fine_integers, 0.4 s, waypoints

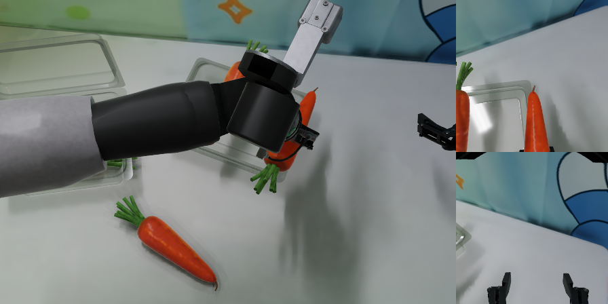R 465 -313 144, 77 24 -59, 27 -96 -4, 70. L 437 -79 131, 28 -22 -93, -45 -89 8, 31. Camera 107 10 836, 39 1 -92, 1 -100 0
46547,-31327,14417,-26455,-3391,-13282,7040,43710,-7925,13095,28659,-6680,4905,3056

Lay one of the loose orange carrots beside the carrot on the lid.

46547,-31327,14417,-26455,-3391,-13282,7040,48409,-2602,14596,29567,-5410,4749,2311
